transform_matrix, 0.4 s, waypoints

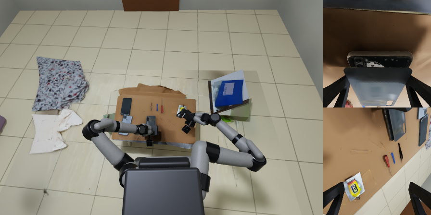R 386 -124 164, 29 58 -76, 31 69 65, 85. L 355 101 29, 34 -1 -94, 1 100 -1, 71. Camera -118 -5 1226, 49 2 -87, -1 -100 -2
right matrix: -0.903 0.313 0.293 0.386 0.429 0.689 0.585 -0.124 -0.019 0.654 -0.756 0.164; gripper: 0.085
left matrix: -0.940 0.006 0.340 0.355 0.002 1.000 -0.012 0.101 -0.341 -0.011 -0.940 0.029; gripper: 0.071

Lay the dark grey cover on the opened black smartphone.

right matrix: -0.903 0.315 0.293 0.386 0.430 0.688 0.585 -0.124 -0.017 0.654 -0.757 0.164; gripper: 0.088
left matrix: -0.941 0.002 0.339 0.356 -0.001 1.000 -0.010 0.102 -0.339 -0.010 -0.941 0.022; gripper: 0.063
